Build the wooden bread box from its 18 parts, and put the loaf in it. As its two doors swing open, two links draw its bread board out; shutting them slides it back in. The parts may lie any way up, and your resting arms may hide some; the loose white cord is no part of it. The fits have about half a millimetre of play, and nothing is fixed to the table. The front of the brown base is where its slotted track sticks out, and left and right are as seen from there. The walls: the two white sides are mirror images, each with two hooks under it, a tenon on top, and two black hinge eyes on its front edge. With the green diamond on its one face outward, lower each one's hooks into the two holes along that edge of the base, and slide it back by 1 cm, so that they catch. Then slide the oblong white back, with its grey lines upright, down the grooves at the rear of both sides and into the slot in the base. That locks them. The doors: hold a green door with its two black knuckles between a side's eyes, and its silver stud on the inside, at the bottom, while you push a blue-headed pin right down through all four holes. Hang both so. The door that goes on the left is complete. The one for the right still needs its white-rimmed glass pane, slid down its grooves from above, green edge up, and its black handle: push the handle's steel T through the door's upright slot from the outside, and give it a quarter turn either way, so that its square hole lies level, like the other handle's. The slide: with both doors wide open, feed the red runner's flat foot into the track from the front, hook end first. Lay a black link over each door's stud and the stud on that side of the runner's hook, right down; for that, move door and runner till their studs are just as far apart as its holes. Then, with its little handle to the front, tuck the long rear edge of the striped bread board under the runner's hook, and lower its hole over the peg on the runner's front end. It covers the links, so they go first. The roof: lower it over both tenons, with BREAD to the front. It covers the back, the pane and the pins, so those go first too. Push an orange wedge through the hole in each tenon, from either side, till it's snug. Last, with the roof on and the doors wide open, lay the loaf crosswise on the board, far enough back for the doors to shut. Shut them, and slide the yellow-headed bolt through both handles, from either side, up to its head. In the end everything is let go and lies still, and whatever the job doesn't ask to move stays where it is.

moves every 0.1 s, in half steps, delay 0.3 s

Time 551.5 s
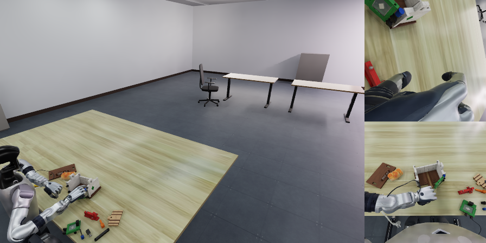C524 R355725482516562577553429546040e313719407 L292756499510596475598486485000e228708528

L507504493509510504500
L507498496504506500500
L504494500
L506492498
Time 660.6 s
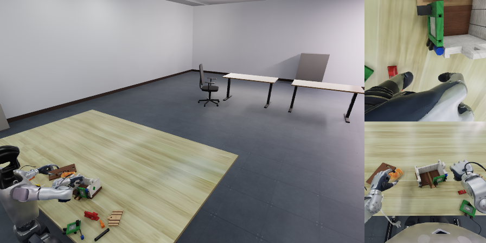C524 R331738511521597510531484594033e343704460 L265737548574566517519456588042e199705505

R457526551486498493500 L469462508533496507500
R463518550488498493500 L472464508530496507500
R469518541490500495500 L478466507527498504500
R477514534492500495500 L484470505525498503500
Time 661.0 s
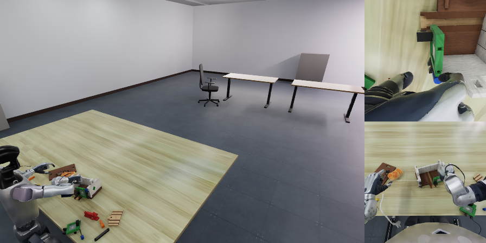C524 R322746518524597499528494596033e337709473 L258733548568566531519443580042e197699503

R481508529495500496500 L487474506521500503500
R491498520 L487476506521498503500
R496492512 L484478505519498504500
R500490507e499504498 L486478504519498504500
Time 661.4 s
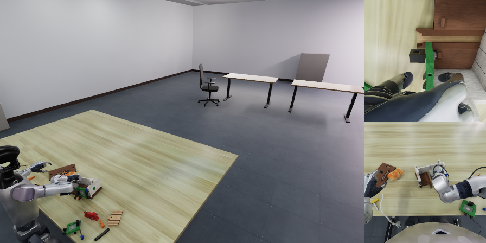C524 R316751523526596492527500596033e331712478 L254730549565565539519435574042e196696502

R498488508e499504498 L485480502517498504500
R499486510 L488480503518500503500
R500484512 L488480503518500503500
R500490507 L489482505517500504500
